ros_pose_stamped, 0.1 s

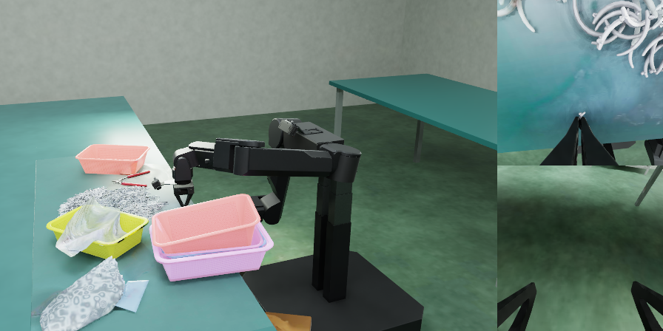R 618 -280 -254, 87 -10 -49, -3 -99 14, 99. L 611 5 14, -1 1 -100, -21 -98 -1, 3. Base. Camera 1051 1650 779, -36 -87 -34, -92 38 0
right_pose: {position: {x: 0.6183, y: -0.2803, z: -0.2539}, orientation: {x: 0.862, y: 0.022, z: 0.502, w: 0.068}}
right_gripper: {position: 0.0993}
left_pose: {position: {x: 0.6107, y: 0.0046, z: 0.0136}, orientation: {x: -0.994, y: 0.105, z: 0.003, w: 0.003}}
left_gripper: {position: 0.0026}
base: {forward: 0.0000, left: 0.0000, turn_left: 0.000}

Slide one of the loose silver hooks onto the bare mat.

left_pose: {position: {x: 0.6108, y: 0.0053, z: 0.0139}, orientation: {x: -0.994, y: 0.106, z: 0.003, w: 0.003}}
left_gripper: {position: 0.0204}
base: {forward: -0.0002, left: 0.0001, turn_left: 0.000}
